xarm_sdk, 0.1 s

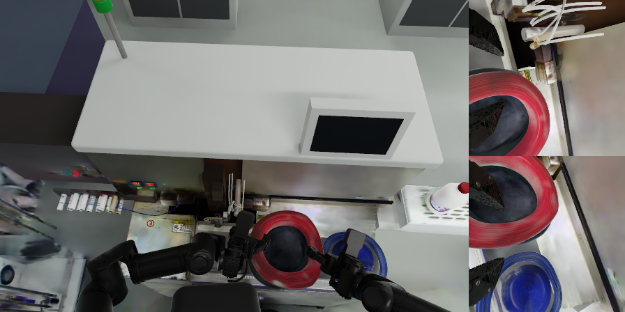R 292 -342 203, 45 2 -89, -34 -92 -19, 77. L 377 -111 194, 53 -31 -79, -36 -92 12, 76. Camera 75 -40 1342, 47 -1 -88, -2 -100 -1
right.set_servo_cartesian([291.7, -342.2, 203.4, -168.2, -24.0, -25.3])
right.set_gripper_position(690)
left.set_servo_cartesian([376.6, -111.0, 194.1, 171.2, -36.9, -16.0])
left.set_gripper_position(684)

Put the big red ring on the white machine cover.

right.set_servo_cartesian([284.6, -335.4, 203.5, -168.6, -23.0, -26.5])
right.set_gripper_position(685)
left.set_servo_cartesian([378.7, -117.8, 194.1, 171.1, -36.9, -16.1])
left.set_gripper_position(685)
